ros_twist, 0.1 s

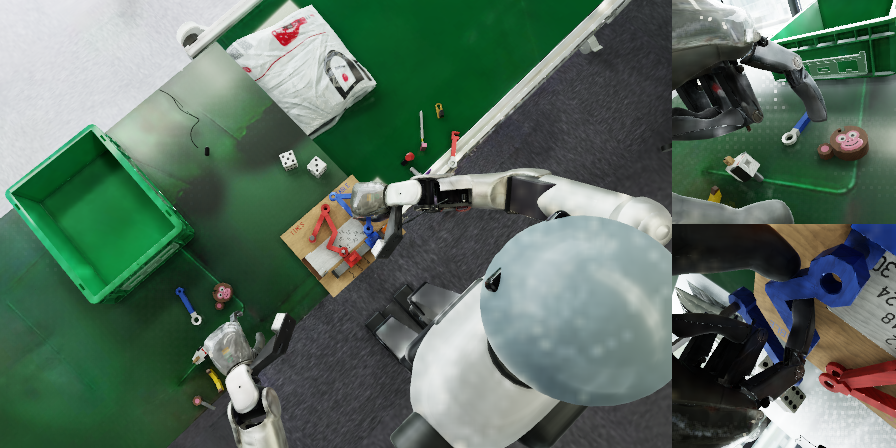R 360 -48 55, 0 -2 -100, 71 70 -1, 12, tips 89 106 103, 39 131 130, 15 103 70, -4 109 76, -20 105 68. L 355 358 148, 16 -17 -97, -99 2 -17, 56, tips 98 -97 96, 41 -161 135, 15 -101 70, -3 -112 70, -17 -107 70. Camera 246 168 1236, 14 -12 -98, -68 -73 -1

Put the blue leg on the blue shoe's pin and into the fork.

right_twist: {linear: {x: 0.003, y: 0.000, z: -0.016}, angular: {x: 0.00, y: 0.00, z: 0.00}}
right_gripper: {position: 0.000}
right_thumb: {thumb_x: 0.000, thumb_y: 0.000, thumb_z: 0.000}
right_index: {index_x: 0.000, index_y: 0.000, index_z: 0.000}
right_middle: {middle_x: 0.000, middle_y: 0.000, middle_z: 0.000}
right_ring: {ring_x: 0.000, ring_y: 0.000, ring_z: 0.000}
right_little: {little_x: 0.000, little_y: 0.000, little_z: 0.000}
left_twist: {linear: {x: 0.000, y: 0.000, z: 0.000}, angular: {x: 0.00, y: 0.00, z: 0.00}}
left_gripper: {position: 0.060}
left_thumb: {thumb_x: 0.000, thumb_y: 0.000, thumb_z: 0.000}
left_index: {index_x: 0.000, index_y: 0.000, index_z: 0.000}
left_middle: {middle_x: 0.000, middle_y: 0.000, middle_z: 0.000}
left_ring: {ring_x: 0.000, ring_y: 0.000, ring_z: 0.000}
left_little: {little_x: 0.000, little_y: 0.000, little_z: 0.000}
